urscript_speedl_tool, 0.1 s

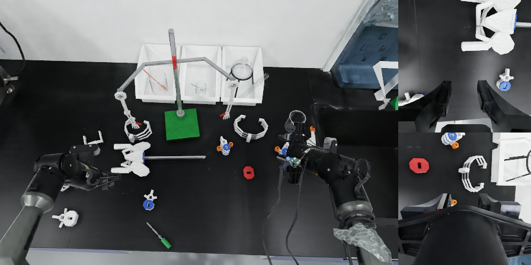R 239 675 311, -25 78 57, 4 -59 81, 38. L -284 747 226, 13 98 12, 99 -13 3, 36. Camera 839, 0 88 47, 100 0 0

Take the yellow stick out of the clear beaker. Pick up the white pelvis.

speedl(in_tool([-0.105, 0.078, -0.026, -0.08, 0.08, 0.43]), a=5) # right
rq_move(158) # right
speedl(in_tool([0.030, 0.041, 0.012, -0.06, 0.03, -0.45]), a=5) # left
rq_move(179) # left
